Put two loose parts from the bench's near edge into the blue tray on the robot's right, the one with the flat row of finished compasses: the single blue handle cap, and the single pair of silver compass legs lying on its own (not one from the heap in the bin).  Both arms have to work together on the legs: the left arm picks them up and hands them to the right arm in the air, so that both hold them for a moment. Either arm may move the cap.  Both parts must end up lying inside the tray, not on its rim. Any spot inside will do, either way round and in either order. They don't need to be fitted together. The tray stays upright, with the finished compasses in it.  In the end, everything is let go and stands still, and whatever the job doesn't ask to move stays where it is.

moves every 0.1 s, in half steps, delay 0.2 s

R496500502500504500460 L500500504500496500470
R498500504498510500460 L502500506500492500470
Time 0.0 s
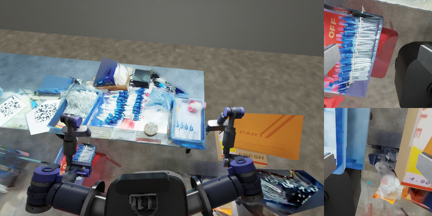C558 R603799384500600499600500507090e614783327 L364798365499600498600501507090e364785312

R479498511498530502471 L503502520500474500488
R461496518498548502492 L502504532500456502500
R447496523498558502500 L502506542502444502500
R438494527498566504500 L503508550502436500500
R434494526496568504500 L503512552502434500500
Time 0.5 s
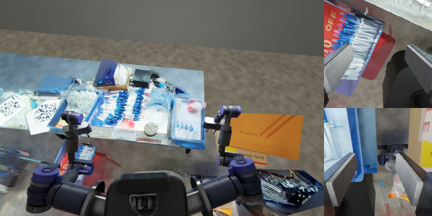C558 R594798387498600499597501474043e604782330 L364800372499600498592502540059e369784316

R432494526496568504500e419484517 L505512552502436500500
R434494526498568504500 L505524550500436500500
R434496526496566502500 L505536552500434500500
R434496526496566504500 L505548550502436500500
R434494526496568504500 L505556548502440500500
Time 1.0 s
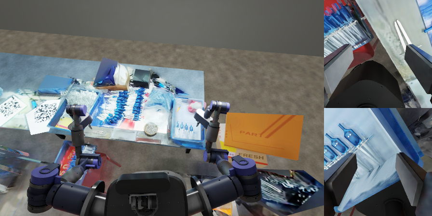C558 R576796394495600499561502420043e580778334 L365807387501600499548501588059e380782322

R434496526496568504500 L504554534500454500500
R432498526496566504500 L503550524500468500500
R441498523496558502500 L501536512500484502500
R449498519496550502500 L502520502
R471500510498532502500 L500508500
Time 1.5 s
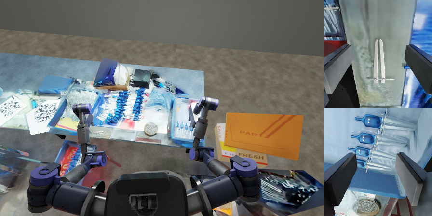C558 R558793401491600501501502400043e560771334 L366821396501600500511500599059e387781323

R488502503498514500500e510504503
R500506502498506500500e522508507
R508506500
R508506498
R506506498
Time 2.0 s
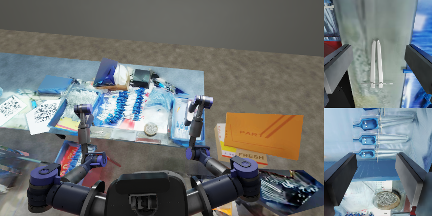C558 R552792403490599503486501401043e555768334 L366822396501600500511500599059e388781322

R506506500
R508506500
R504504500
R504504500
R504504498
R504502498
R504504500
R504504500
R504504500
R504504500
R504504498
R504502498
R504502500
R504504500
R504504500
R504504500
R504504500
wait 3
L504504498500500498476
L506506494500500498476
L504514494500500500493
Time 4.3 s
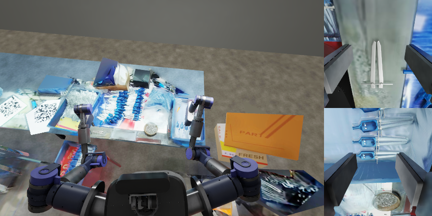C558 R552793403490599502486501401043e556769334 L366822396501600500511500599043e388782322

L504522496
L502524498
L500524498
L500516498
L500508500
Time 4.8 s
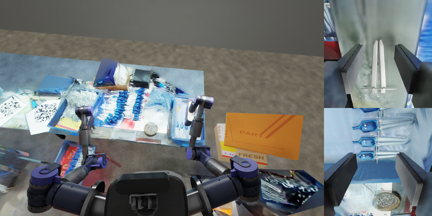C558 R552793403490599502486501401043e556769334 L367827395501600500511500599035e388783320

hold
Le490502497
Le490502497
hold
hold
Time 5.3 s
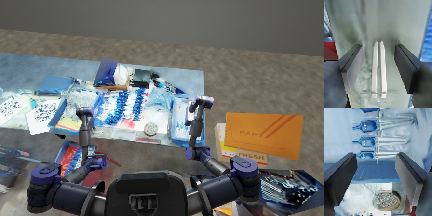C558 R552793403490599502486501401043e556769334 L367828395501600500511500599035e388783319

hold
L502498500
L502496500
L500498500500500500464
L500500500500500500464
L500500500500500500483
L500500500500500500485
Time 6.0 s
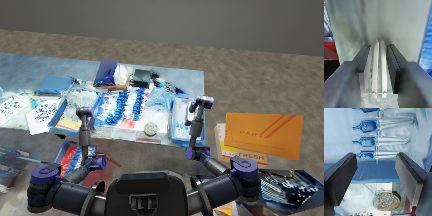C558 R552793403490599502486501401043e555768334 L367828395501600500511500599016e388783319

L500500500500500500485
L500500500500500500485
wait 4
R492500500 L500496500
R484498499 L500490500
R448498501502500506500 L502462500
R414500501501500510500e480494491 L502438500
R388500500501500510500e477492489 L518422503
R376498501501498512500 L536410506
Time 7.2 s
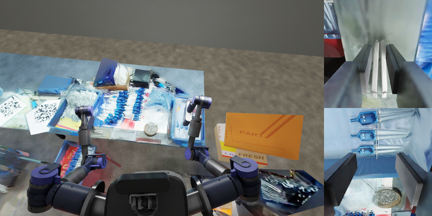C558 R543793403486599502485500401043e551767332 L368821395502600500511500599016e389781322

R368498499501498514500 L566418510
R368498501501500512500 L587428513
R368498501501498512500e480488497 L597454514
R370496501503498514500e492492504 L601478512e542486506
R374498501503498512500 L601492512e536490500
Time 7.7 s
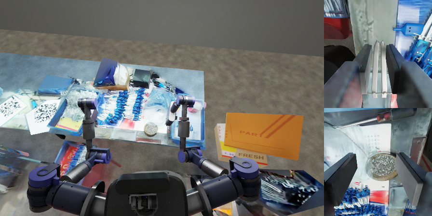C558 R507793402474597503486499401043e541762329 L386801398501600501511499599016e398775330

R374498501501500512500 L598500512
R398496498501500510500e490484507 L602500510
R426498498502498506500e505496516 L601498512
R464500502 L601498512500504500490e526484505
R488500501 L601500512e518484509
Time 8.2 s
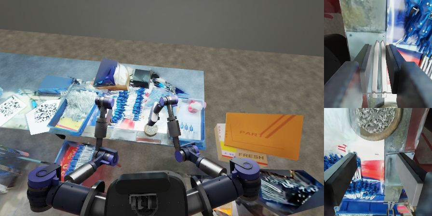C558 R478793402465594505486500401043e538758329 L413801400501600499511501599016e411771330

L600500512
Re531514522 L600500512
Re536516528 L601498512
L601500512e517472519
L594498511e505472524
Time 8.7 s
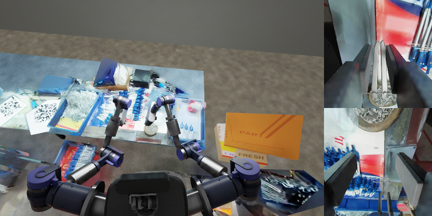C558 R477793403465594505486500401043e541759332 L440801403501600499512501599016e420765332

L584498509
Re525508519 L556498505
Re531510524 L532498504
L516500503e485494513
Le481500511
